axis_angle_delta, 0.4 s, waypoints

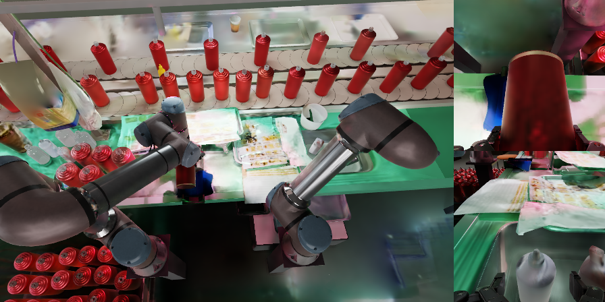R 394 -546 27, -6 78 -62, 100 7 0, 78. L 328 146 143, -25 0 -97, -1 100 0, 81. Camera -171 -8 1072, 52 -2 -86, -6 -100 -1

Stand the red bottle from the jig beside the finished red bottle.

right gripper: 7.8
left position: 0.1 0.6 1.1; rotation: -0.54 -0.83 -0.15 0.2; gripper: 4.1
